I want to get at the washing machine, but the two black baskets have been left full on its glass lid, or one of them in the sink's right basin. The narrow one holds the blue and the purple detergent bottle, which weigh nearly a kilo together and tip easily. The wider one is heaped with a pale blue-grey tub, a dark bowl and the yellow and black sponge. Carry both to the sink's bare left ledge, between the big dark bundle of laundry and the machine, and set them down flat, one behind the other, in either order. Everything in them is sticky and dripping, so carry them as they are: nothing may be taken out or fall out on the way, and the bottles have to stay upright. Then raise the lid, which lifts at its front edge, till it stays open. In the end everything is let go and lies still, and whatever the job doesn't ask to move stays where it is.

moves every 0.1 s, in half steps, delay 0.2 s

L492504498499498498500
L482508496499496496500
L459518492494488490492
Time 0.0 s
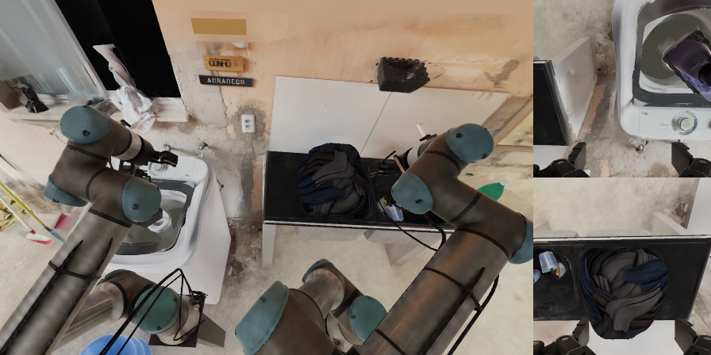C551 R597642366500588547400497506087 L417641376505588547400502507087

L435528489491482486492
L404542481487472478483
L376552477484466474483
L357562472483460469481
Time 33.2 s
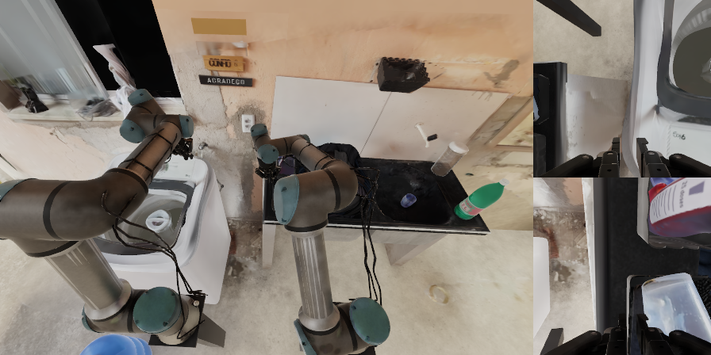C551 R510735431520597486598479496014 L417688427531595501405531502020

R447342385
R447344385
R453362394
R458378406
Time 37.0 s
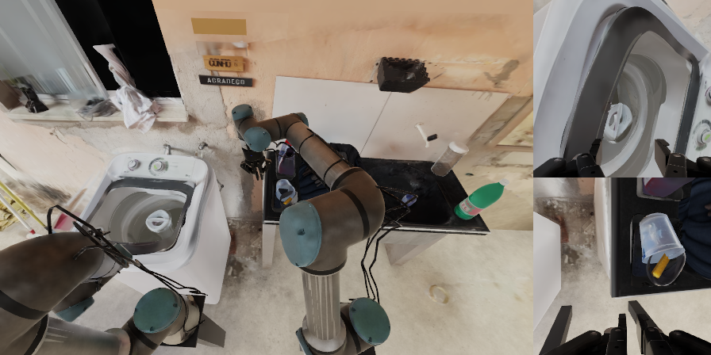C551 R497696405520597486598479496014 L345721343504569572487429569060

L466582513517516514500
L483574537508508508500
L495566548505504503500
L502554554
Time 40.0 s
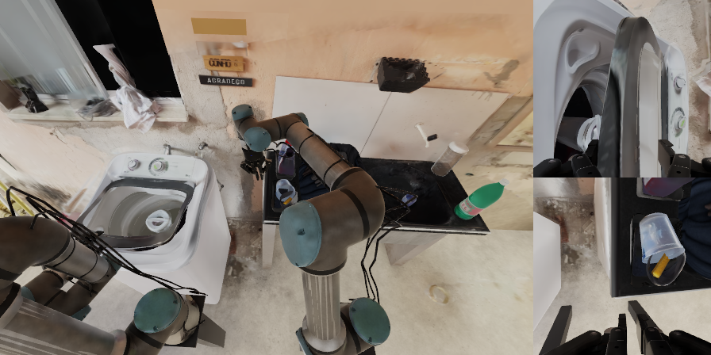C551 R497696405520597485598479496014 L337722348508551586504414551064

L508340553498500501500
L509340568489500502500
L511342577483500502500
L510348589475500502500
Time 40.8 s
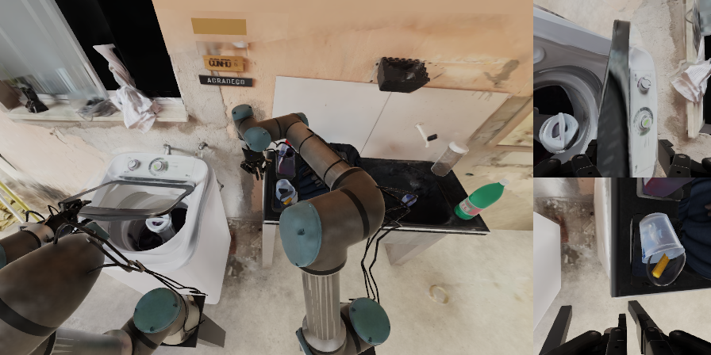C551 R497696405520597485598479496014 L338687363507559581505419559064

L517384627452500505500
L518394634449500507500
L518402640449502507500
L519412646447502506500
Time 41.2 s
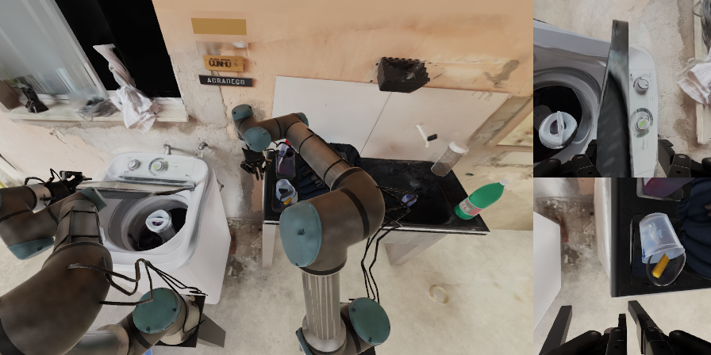C551 R497696405520597485598479496014 L339675376506571570506430571064

L520422651447502506500
L520436653447500506500
L519446654449500507500
L518458648452500505500
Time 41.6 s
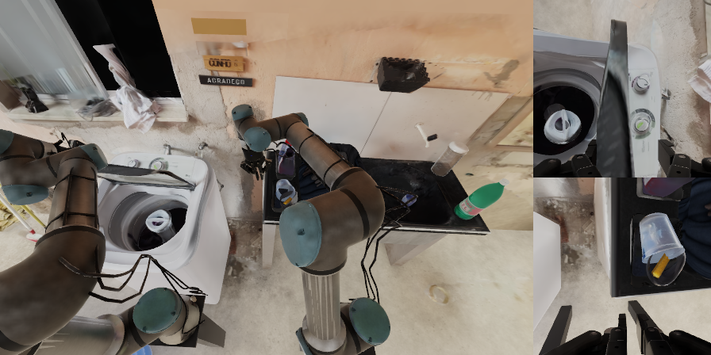C551 R497696405520597485598479496014 L341662396505586550508450586064

L516468641456500504500
L515478627460500503500
L514486614464500504500
L512492599469500503500
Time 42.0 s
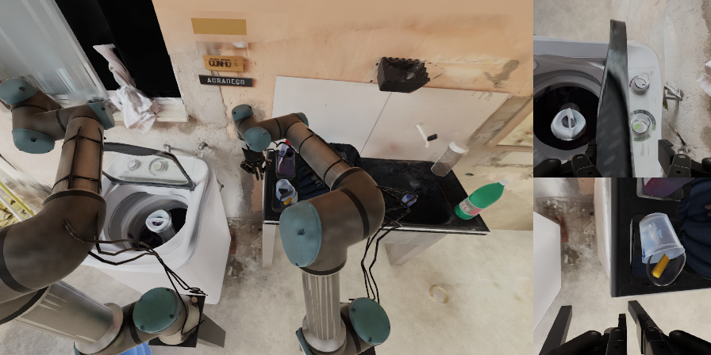C551 R497696405520597485598479496014 L343657414503595532508468594064

L510496589470500503500
L508500578475500502500
L508502570477500503500
L507504565479500501500
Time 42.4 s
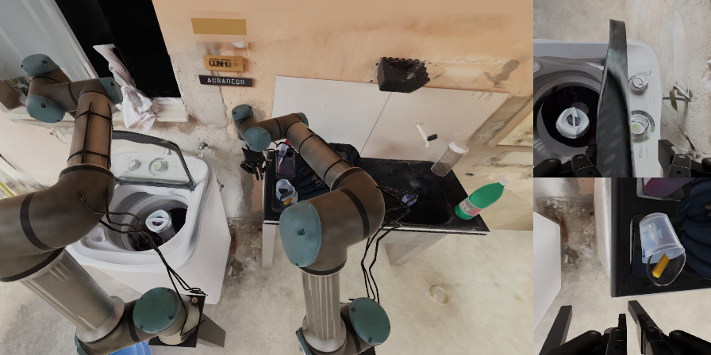C551 R497696405520597485598479496014 L344655426502598519509480598064

L506506561479500501500
L506506555481500502500
L505508548483500502500
L504506534487500501500
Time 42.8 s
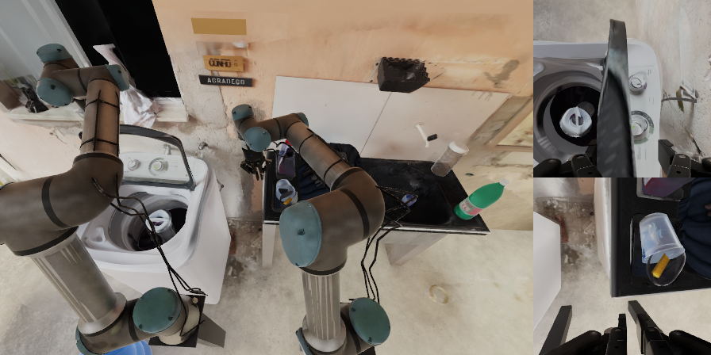C551 R497696405520597485598479496014 L345656435501600509509491599064

L503504521492500500500
L502502511
L501502504
hold
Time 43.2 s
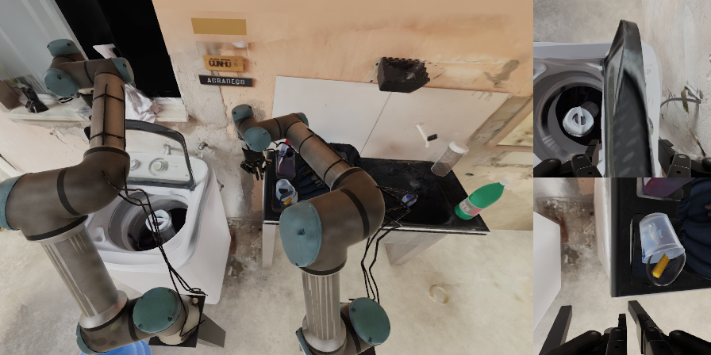C551 R497696405520597485598479496014 L345656440500600504509496600064

hold
hold
L500490500
L501478502
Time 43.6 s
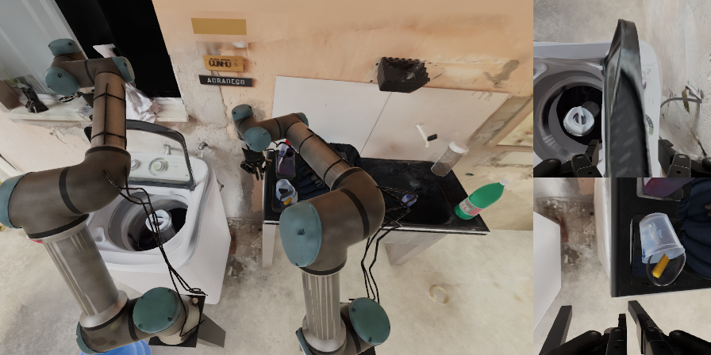C551 R497696405520597485598479496014 L345656441500600503509497600064

L502448509
L503420515
L499400494502500500508
L499386471502500500508
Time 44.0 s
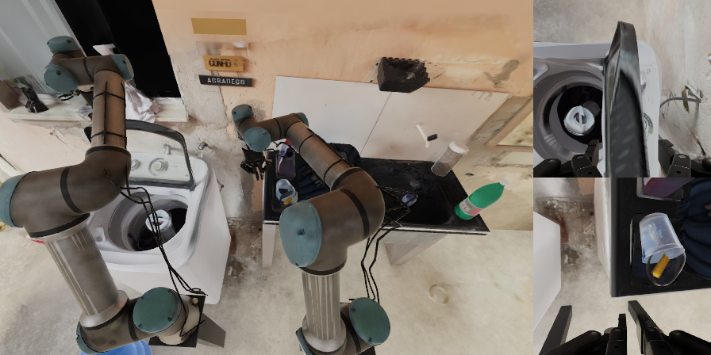C551 R497696405520597485598479496014 L346654441500600502509498600064

L494398437500500500519
L492414410500500500519
L492436412500500500517
L492450420502500500515
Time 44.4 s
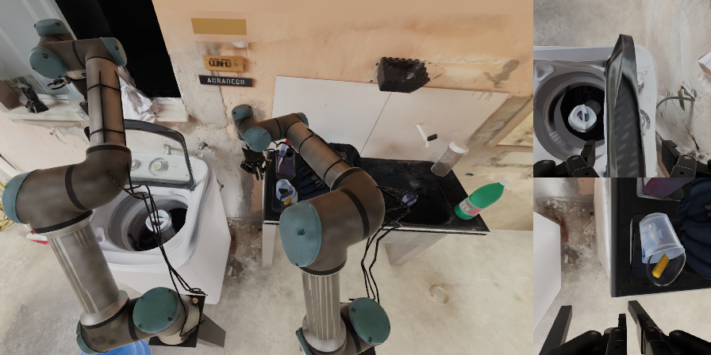C551 R497696405520597485598479496014 L346642439500600502509498600071

L495470443500500500506
L496482464
L498488481
L498494489
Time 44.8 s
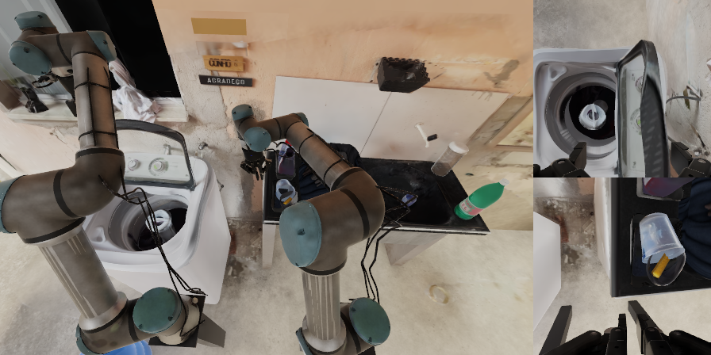C551 R497696405520597485598479496014 L345635429500600502509498600087

L499496494
L499496496
L499496496
hold
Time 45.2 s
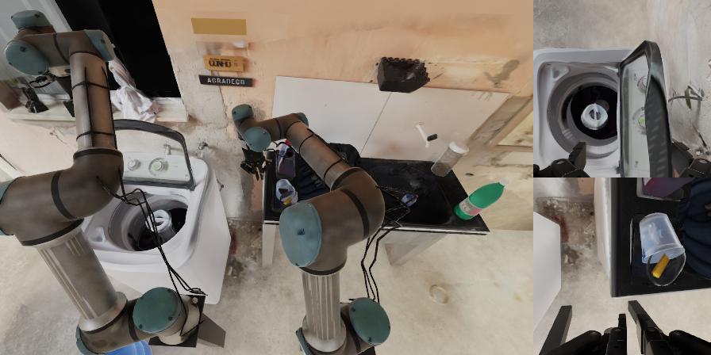C551 R497696405520597485598479496014 L345635428500600502509498600087

hold
hold
hold
hold
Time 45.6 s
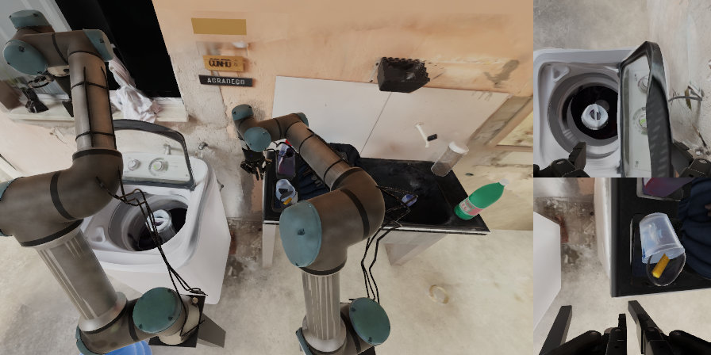C551 R497696405520597485598479496014 L344634427500600502509498600087

hold
R500500500500500500540
R500500500500500500540
R500500500500500500540
R500500500500500500540
R500500500500500500540
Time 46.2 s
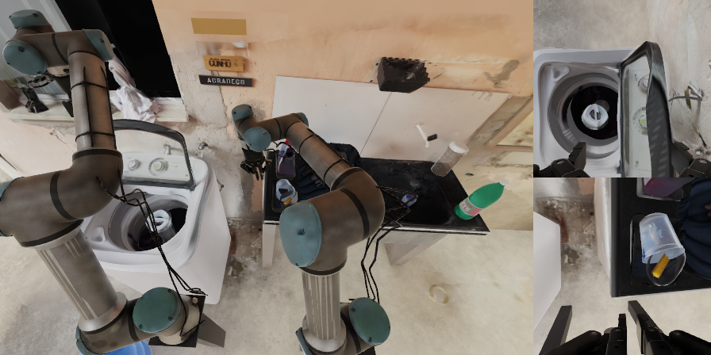C551 R497696405520597485598479496018 L344634427500600502509497600087

R500500500500500500540
R500500500500500500538
R500500500500500500533
R500500500500500500530
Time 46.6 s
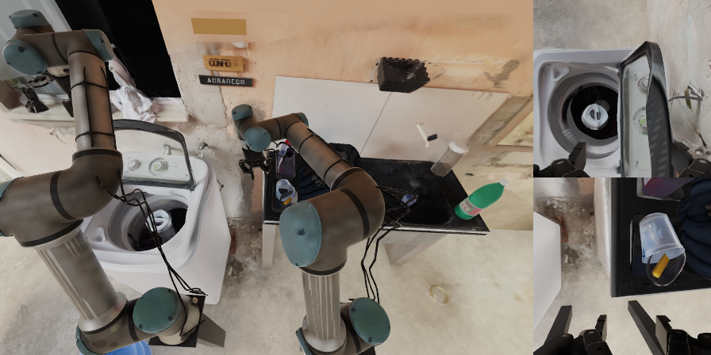C551 R497696405520597485598479496056 L344634427500600503509497600087

R500500500500500500519
R500500500500500500506
hold
hold
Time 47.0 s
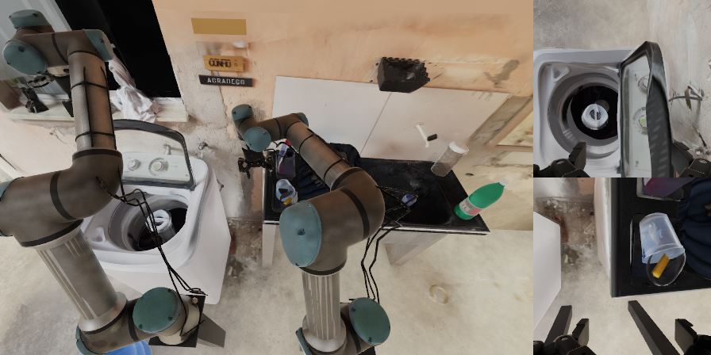C551 R497696405520597485598479496088 L344634427500600503509497600087

hold
hold
hold
hold
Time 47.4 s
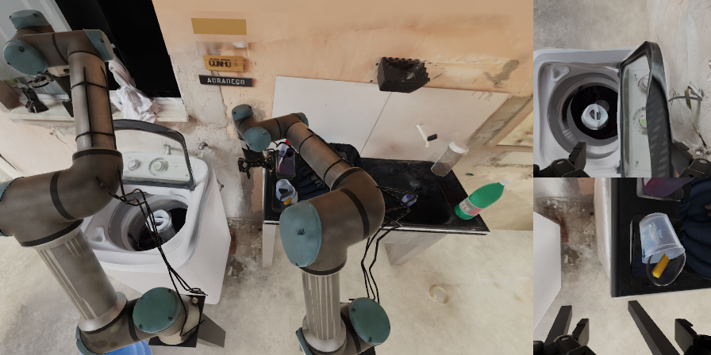C551 R497696405520597485598479496088 L344634427500600502509498600087

hold
hold
hold
hold
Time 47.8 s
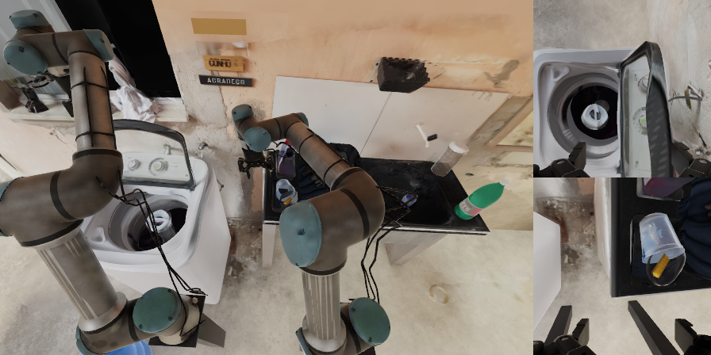C551 R497696405520597485598479496088 L344634427500600502509497600087

hold
hold
hold
hold
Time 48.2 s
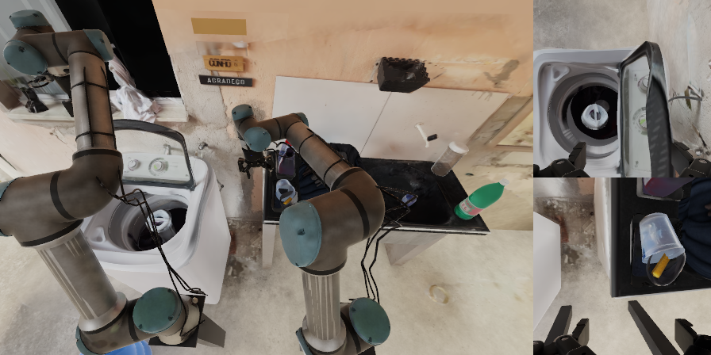C551 R497696405520597486598479496088 L344634427500600502509497600087

done
